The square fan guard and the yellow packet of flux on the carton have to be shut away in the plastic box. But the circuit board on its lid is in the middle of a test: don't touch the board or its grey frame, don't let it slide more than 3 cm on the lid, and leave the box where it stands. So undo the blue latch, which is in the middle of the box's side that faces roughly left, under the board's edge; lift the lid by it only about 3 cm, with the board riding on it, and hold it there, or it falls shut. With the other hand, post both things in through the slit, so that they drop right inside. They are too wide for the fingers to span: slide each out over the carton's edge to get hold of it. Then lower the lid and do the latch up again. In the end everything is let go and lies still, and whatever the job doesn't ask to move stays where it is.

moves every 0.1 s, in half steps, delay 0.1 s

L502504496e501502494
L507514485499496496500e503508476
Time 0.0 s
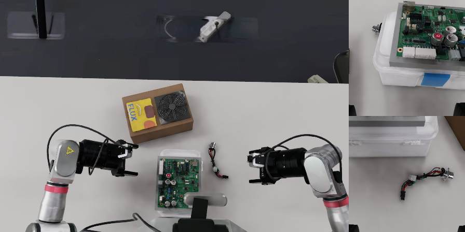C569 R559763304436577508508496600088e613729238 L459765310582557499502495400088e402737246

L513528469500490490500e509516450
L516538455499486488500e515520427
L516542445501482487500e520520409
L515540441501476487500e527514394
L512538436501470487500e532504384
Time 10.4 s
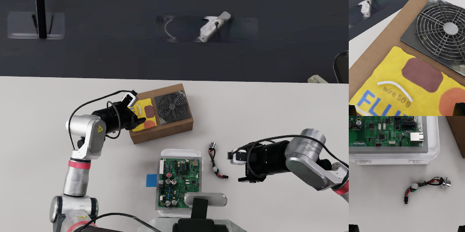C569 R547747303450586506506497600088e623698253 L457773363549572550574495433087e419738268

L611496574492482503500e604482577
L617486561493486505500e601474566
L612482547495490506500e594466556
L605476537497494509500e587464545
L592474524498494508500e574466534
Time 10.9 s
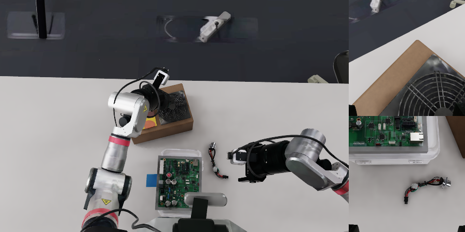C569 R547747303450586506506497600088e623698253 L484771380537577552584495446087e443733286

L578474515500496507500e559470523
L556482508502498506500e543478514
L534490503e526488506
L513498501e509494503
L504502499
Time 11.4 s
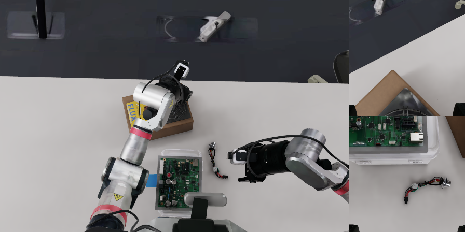C569 R547747303450586506506497600088e623698253 L498766383532579553586500449087e456727291

hold
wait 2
L506516501e497496502
L510548500500502500500e486494505
L500576500e476494507
L489568498e479496505
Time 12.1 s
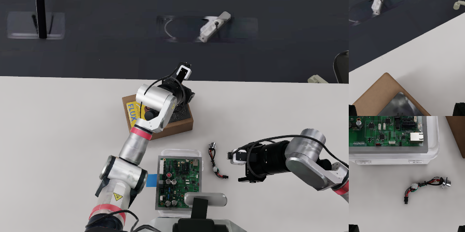C569 R547747303450586506506497600088e623698253 L500773383533578553585499448087e454727291

L487532499e491498501
L494506499
hold
hold
L497502499
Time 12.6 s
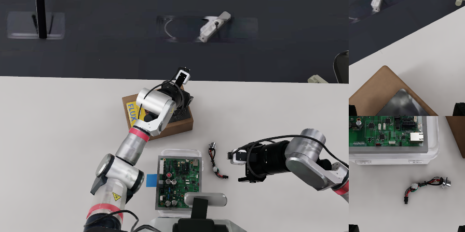C569 R547747303450586506506497600088e623698253 L499779383533578553585500448087e452727292

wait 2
L498504501
L498506501
L500506500
L503506501
L504508499
L504506499
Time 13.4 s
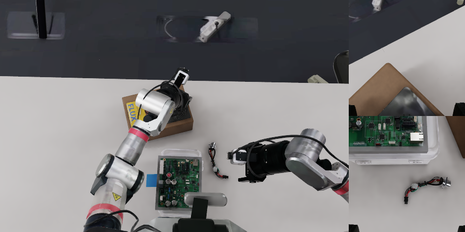C569 R547747303450586506506497600088e623698253 L498780383532579553586500448087e452727292

L504504499e493490507
L504504499e491490508
L498504501
L501504502
L501504502
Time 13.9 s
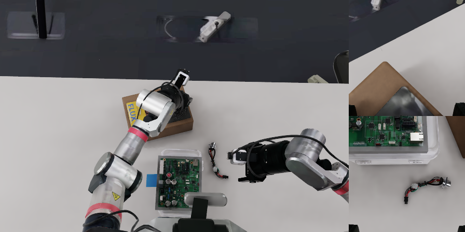C569 R547747303450586506506497600088e623698253 L499782383532579553585500448087e451726292

L503504501
L504506499
L504506499
L500500500
hold
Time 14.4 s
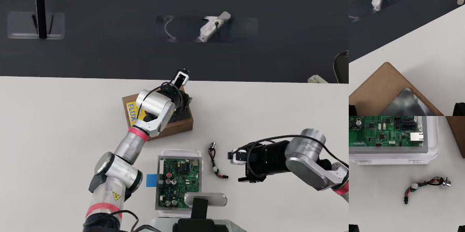C569 R547747303450586506506497600088e623698253 L498782384532578553586500448087e451726292

hold
hold
L499500498
L498498497
L497500495
L497500495
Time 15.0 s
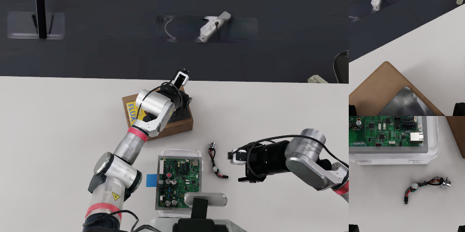C569 R547747303450586506506497600088e623698253 L498782383533578553585500448087e450726292

L495502493
L495502493
L497502495
L495502496
L494502495e482498502
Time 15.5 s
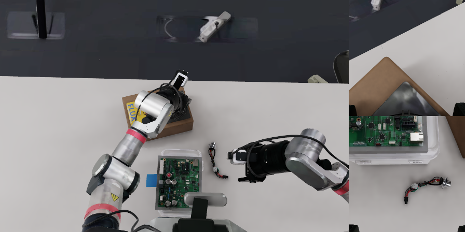C569 R547747303450586506506497600088e623698253 L497782382533578553585500448087e449727291

L494502495e481496501
L492502496
L496502498
hold
hold
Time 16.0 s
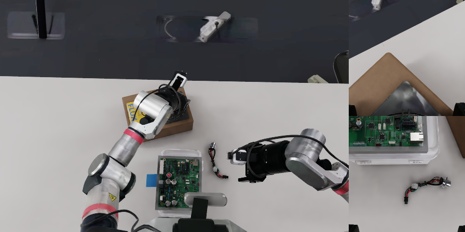C569 R547747303450586506506497600088e623698253 L496782381533578553585500448087e446727291

hold
L498502497
L495500496
L494500495
L494502495
L492502496
L492502496
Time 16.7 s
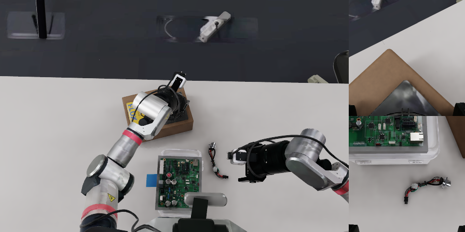C569 R547747303450586506506497600088e623698253 L496782380533578553585500448087e445728291

L492502496
L494500495
L495500496
L495502496
L492502496
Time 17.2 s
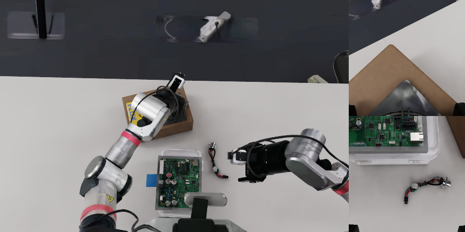C569 R547747303450586506506497600088e623698253 L494782379533578553585500448087e443729290

L492500496
L492500496
L494502495
L494502495
L494502495
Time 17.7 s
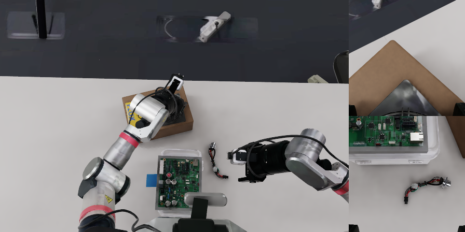C569 R547747303450586506506497600088e623698253 L493782378533578553585500448087e441730289

L492500496
L492500496
L494502495
L494502495
L494502495
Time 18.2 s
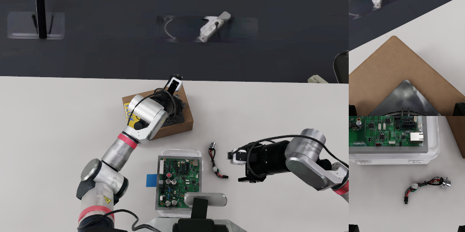C569 R547747303450586506506497600088e623698253 L492782377533578553585500448087e440730288

L494500495
L494500495
L494502495
L494502495
L493502493
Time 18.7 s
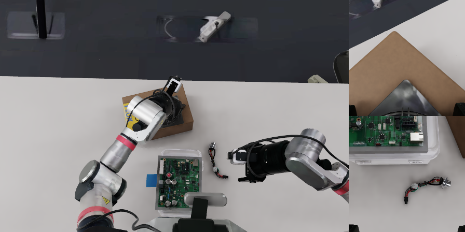C569 R547747303450586506506497600088e623698253 L491782376533578553585500448087e438731287

L494500495
L495502496
L495502493
L495500493
L495500493
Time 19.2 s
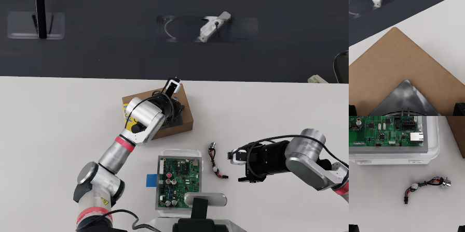C569 R547747303450586506506497600088e623698253 L490782375533578553585500448087e437732286

L495502493
L494502495
L494500495
L494500492
L495502493
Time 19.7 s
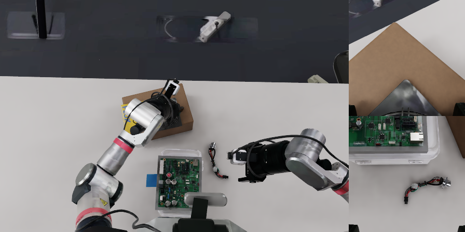C569 R547747303450586506506497600088e623698253 L490782373533578553585500448087e436733285

L497502495
L497500495
L495500493
L495502493
L497502492
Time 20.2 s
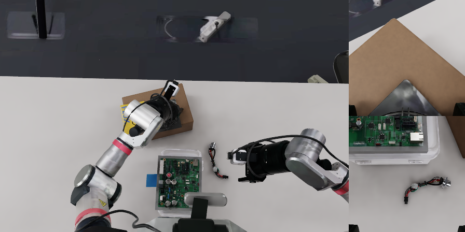C569 R547747303450586506506497600088e623698253 L489782372533578553585500448087e434733284

L497500492
L495500493
L495502493
L497502495
L498500494
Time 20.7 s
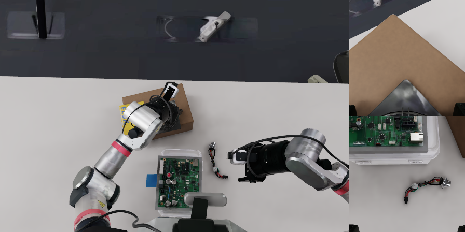C569 R547747303450586506506497600088e623698253 L489782370533578553585500448087e433734283

L497500492
L497502492
L497502492
L497500492
L497502492
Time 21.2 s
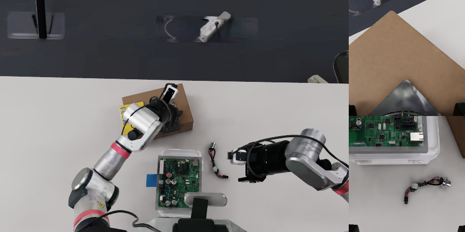C569 R547747303450586506506497600088e623698253 L488782369533578553585500448087e432735282

L497502492
L497500492
L498502494
L498502494
L500500493
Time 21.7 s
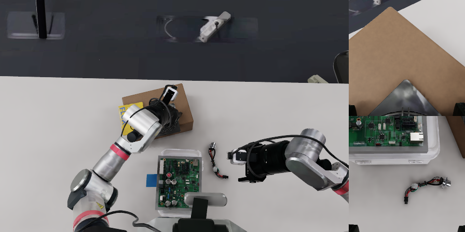C569 R547747303450586506506497600088e623698253 L488782367533578553585500448087e431735281

L499500491
L499502491
L499502491
L500502493
L500502493
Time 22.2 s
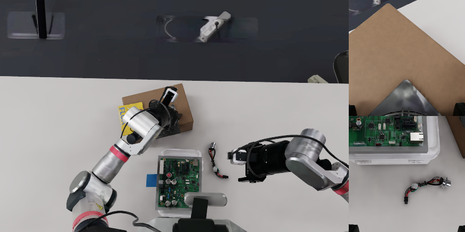C569 R547747303450586506506497600088e623698253 L488782366533578553585500448087e430736280

L499500491
L500502493
L501500497
L500496500
L501494502
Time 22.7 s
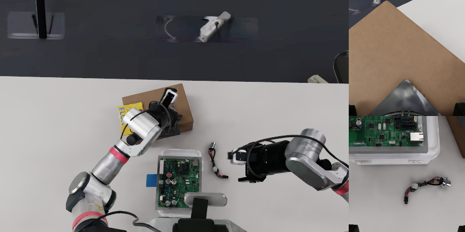C569 R547747303450586506506497600088e623698253 L488782365532578553585500448087e430736279

L501492502
L502490503
L502488503
L501488502
L501488502
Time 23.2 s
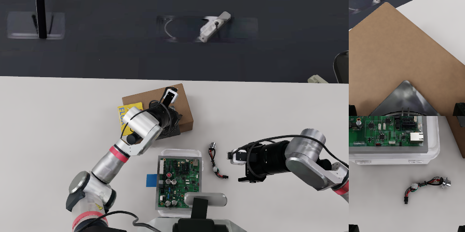C569 R547747303450586506506497600088e623698253 L488781365532579552585500448087e430736280

L501490502
L501488502
L500488500
L501488502
L501488502
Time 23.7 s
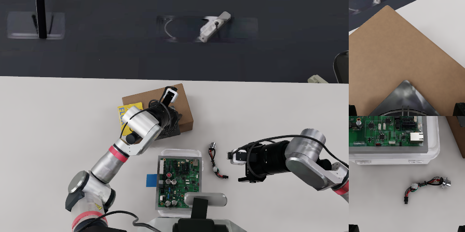C569 R547747303450586506506497600088e623698253 L488779364532579552585500448087e430736280

L501490502
L500490500
L500490500
L497490499
L497490499
